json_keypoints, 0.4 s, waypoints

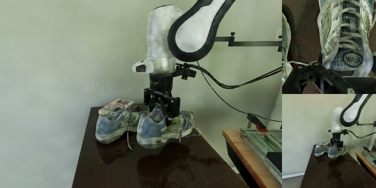R 435 -124 115, -1 0 -100, -66 75 0, 77. Camera 468 382 393, 6 -94 -34, -100 -6 0
{"arm": {"points": [436.2, -123.4, 235.4, 467.4, -160.0, 115.2, 402.9, -87.3, 115.6]}}

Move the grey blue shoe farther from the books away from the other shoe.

{"arm": {"points": [434.3, 7.6, 227.0, 452.3, -14.1, 106.9, 414.2, 28.8, 107.1]}}
